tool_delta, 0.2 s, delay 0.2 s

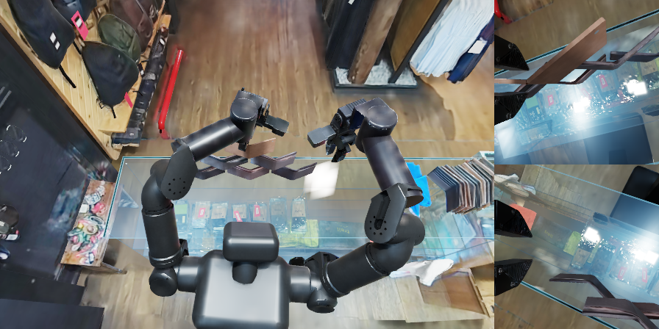R 329 864 527, 7 100 3, -38 0 92, 27. L 2 898 591, -11 99 3, -34 -1 -94, 27. Camera 1174, 1 87 49, 100 -2 0

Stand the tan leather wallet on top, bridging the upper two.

R500500500500500500501 L497501480500500500501
